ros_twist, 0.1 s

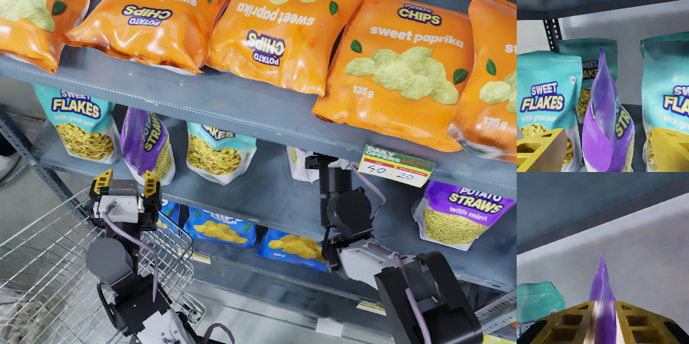R 423 37 272, 91 26 31, 35 -89 -28, 10. L 229 354 250, 96 28 5, 28 -96 -8, 57. Camera -92 34 1059, 43 12 -89, 27 -96 0

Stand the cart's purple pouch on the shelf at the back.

right_twist: {linear: {x: 0.068, y: -0.133, z: 0.006}, angular: {x: 0.05, y: 0.02, z: 0.68}}
right_gripper: {position: 0.001}
left_twist: {linear: {x: 0.000, y: 0.000, z: 0.000}, angular: {x: 0.00, y: 0.00, z: 0.00}}
left_gripper: {position: 0.057}
